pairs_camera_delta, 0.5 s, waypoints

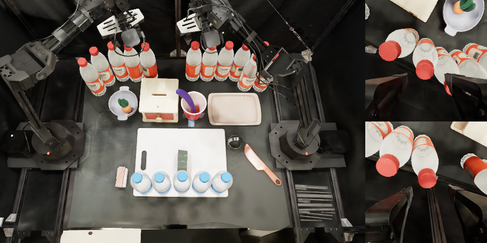R 46 -298 942, -7 32 94, -91 37 -19, 51. L -205 -293 939, -2 36 93, -86 46 -19, 51. Camera 1020, 1 -37 -93

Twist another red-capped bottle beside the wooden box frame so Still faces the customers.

R: position x=+2 y=+8 z=+27 rotation rx=-2.7 ry=+3.0 rz=-1.2 grip=-1 | L: position x=+0 y=+10 z=+24 rotation rx=+0.0 ry=+0.1 rz=+0.1 grip=+1
